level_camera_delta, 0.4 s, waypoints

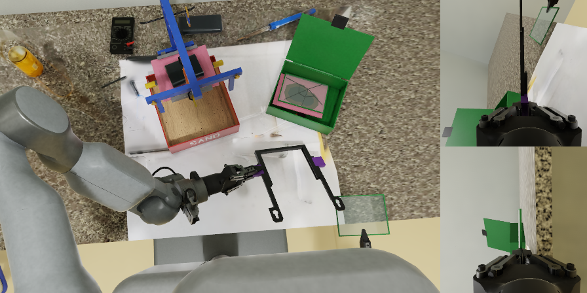R 391 1014 10, -4 0 100, -1 100 0, 3. L 108 942 171, 89 31 32, -16 90 -41, 11. Camera 1044, 0 97 24, 100 0 0

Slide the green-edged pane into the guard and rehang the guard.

R362419510461482519497 L500500500500500500489
